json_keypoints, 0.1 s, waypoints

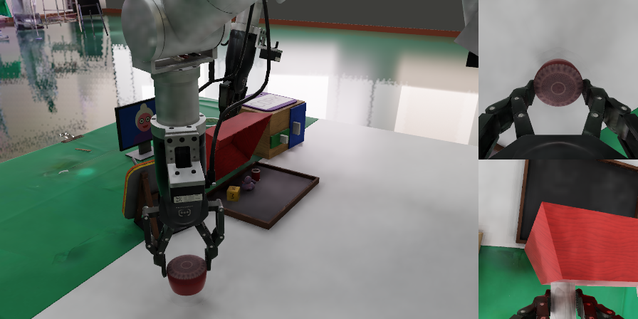R 515 -52 131, 7 26 -96, -12 96 25, 31. L 285 395 68, 4 -4 -100, 70 71 0, 63. Camera -96 820 501, 50 -76 -40, -84 -55 0
{"right": {"points": [506.8, -83.7, 246.9, 518.0, -76.5, 124.9, 512.0, -27.6, 137.9]}, "left": {"points": [279.7, 399.6, 188.3, 313.7, 424.5, 68.5, 255.5, 365.6, 68.4]}}

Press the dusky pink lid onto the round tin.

{"right": {"points": [506.8, -83.9, 247.0, 515.8, -61.7, 129.0, 513.5, -42.5, 134.1]}, "left": {"points": [285.4, 368.4, 188.3, 305.1, 378.7, 68.6, 275.5, 349.1, 68.5]}}
